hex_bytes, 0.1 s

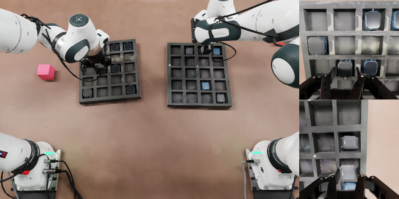R 281 972 642, 2 100 -2, 2 2 100, 45. L -262 972 532, 1 100 0, 100 -1 8, 57. Camera 1028, -1 94 34, 100 1 0

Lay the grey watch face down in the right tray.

8057FC7FC800800800F218008008008008008005C6
